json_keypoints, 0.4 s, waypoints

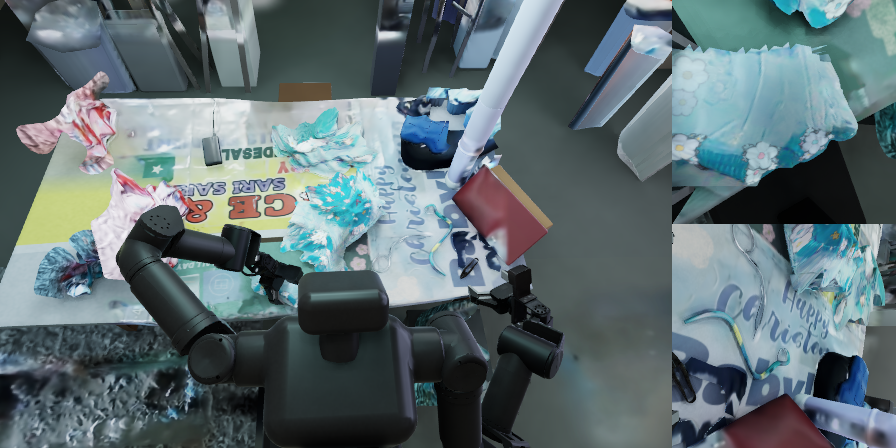R 254 -431 193, 76 31 -57, 38 -92 1, 107. L 290 147 14, -16 -37 -91, -92 39 0, 90. Camera -128 23 1241, 48 -3 -88, -2 -100 2
{"right": {"points": [162.8, -467.5, 261.4, 230.1, -372.2, 192.0, 278.3, -489.3, 193.7]}, "left": {"points": [309.7, 191.8, 123.5, 239.8, 168.5, 14.1, 340.9, 125.6, 13.7]}}

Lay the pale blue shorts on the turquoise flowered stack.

{"left": {"points": [331.2, 179.2, 280.9, 280.7, 147.4, 171.3, 344.1, 120.6, 171.4]}}
